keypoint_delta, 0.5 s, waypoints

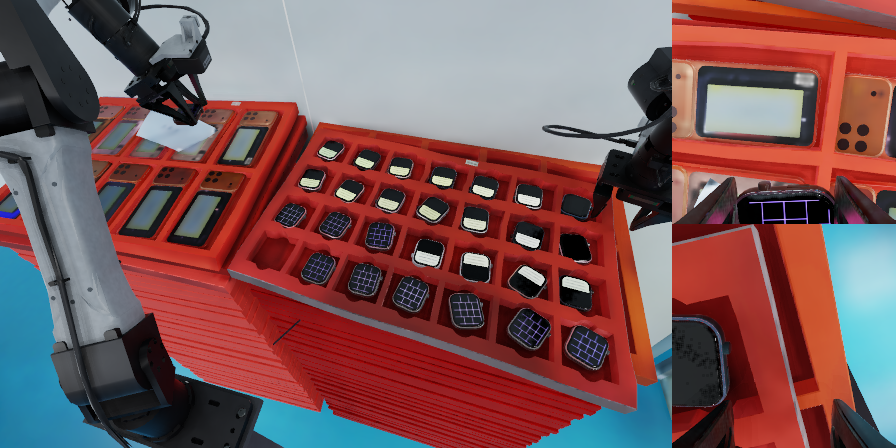R 363 470 349, -3 100 4, 84 4 -54, 50. L -283 315 528, 37 93 0, -13 6 -99, 48. Camera 465, -11 77 62, 99 14 0

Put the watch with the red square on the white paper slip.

R499478499502501502501501501 L479495501526494529476505506
